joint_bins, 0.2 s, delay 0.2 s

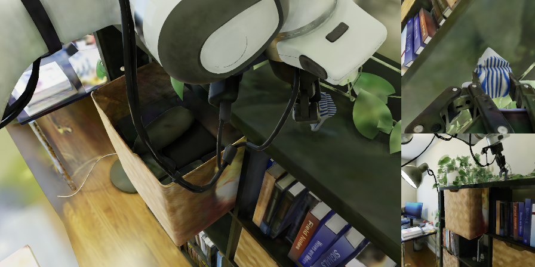R joints -17 2 4 -84 -1 114 39, 658 -157 450, 45 -11 -89, 72 63 29, 37. Camera 305 -297 778, 43 49 -76, 75 -66 0

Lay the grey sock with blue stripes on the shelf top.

127 133 127 130 128 127 127 0
